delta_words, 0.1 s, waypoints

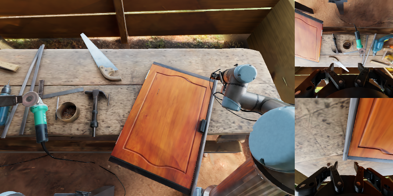R 431 739 493, 13 86 49, -96 0 27, 62. L -422 391 189, 1 87 49, -100 2 -1, 88. Camera 814, 0 90 44, 100 0 0

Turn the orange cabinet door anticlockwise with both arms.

R right 34 down 6 near 52 tipnear 1 cw 5 open 1
